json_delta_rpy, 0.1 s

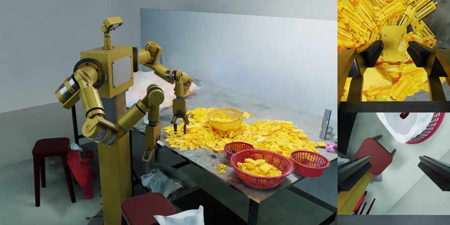R 417 -462 117, -4 0 -100, -1 -100 0, 90. L 352 156 32, 5 -5 -100, -100 -7 -5, 50. Camera 940 -1675 873, -32 88 -34, 94 34 0

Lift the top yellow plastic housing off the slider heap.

{"left": {"position": {"x": 0.1, "y": 0.6, "z": 0.0}, "grip": 0.49}}
